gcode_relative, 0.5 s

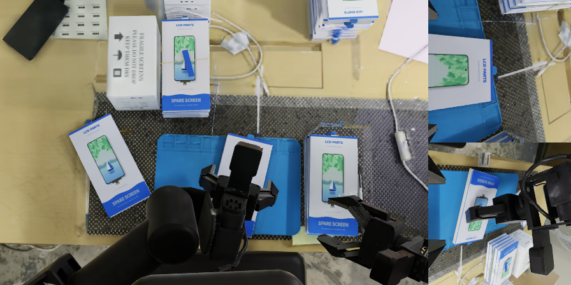R 193 -207 127, 41 75 -52, 90 -23 38, 65. L 286 -57 36, 54 -17 -83, -28 -96 1, 106. Camera 149 -2 1013, 20 0 -98, -1 -100 0

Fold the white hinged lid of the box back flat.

T1 G91 G1 X-5.7 Y41.2 Z-18.9 A-2.3 B-1.7 C-0.5 S65.2
T2 G91 G1 X-11.1 Y44.7 Z3.1 A-1.2 B-2.9 C-15.0 S106.6
